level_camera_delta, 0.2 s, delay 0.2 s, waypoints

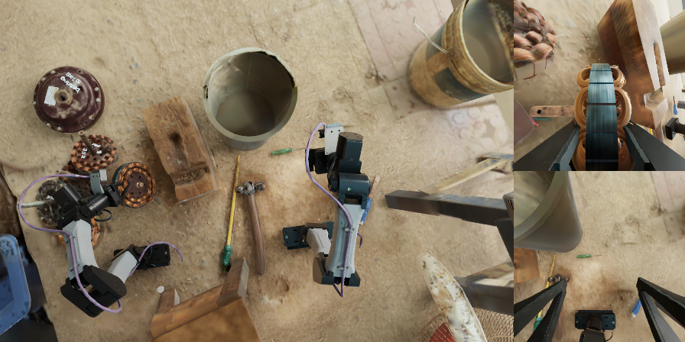R 211 990 111, -8 90 44, 99 2 14, 90. L -452 1190 12, 46 70 54, 83 -56 2, 32. Camera 1305, 1 100 5, 100 -1 0

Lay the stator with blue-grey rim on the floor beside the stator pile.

L492508518510501499468
